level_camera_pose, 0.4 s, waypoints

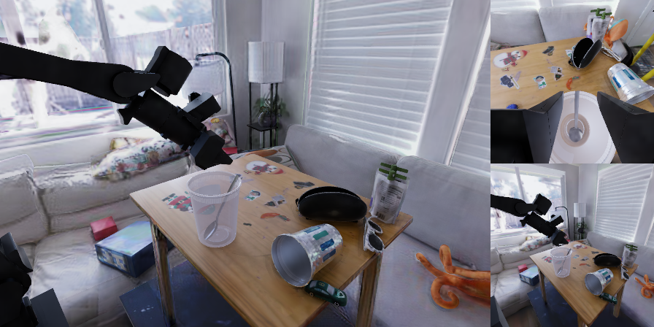R -48 209 530, 69 65 32, 42 -1 -91, 41. Camera 402, 0 39 92, 100 1 0
R488552383569565532542499409041

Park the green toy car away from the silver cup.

R488550383569565532542499409041
